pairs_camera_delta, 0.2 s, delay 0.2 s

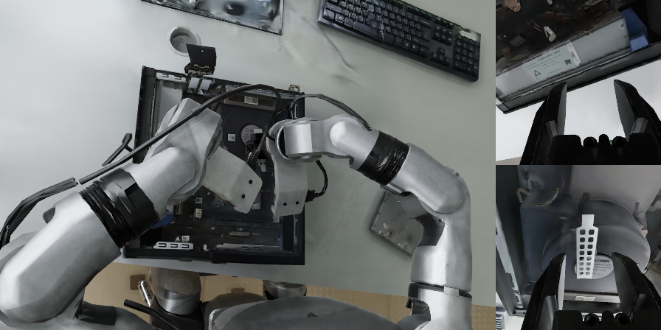R 23 -29 669, -32 3 95, -94 7 -32, 41. L -111 5 535, -33 20 92, -38 87 -32, 43. Camera 700, 30 -20 -93

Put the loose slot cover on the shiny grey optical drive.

R: position x=+0 y=+0 z=+0 grip=-7 | L: position x=+0 y=+0 z=+0 rotation rx=+0.1 ry=+0.0 rz=+0.0 grip=-1
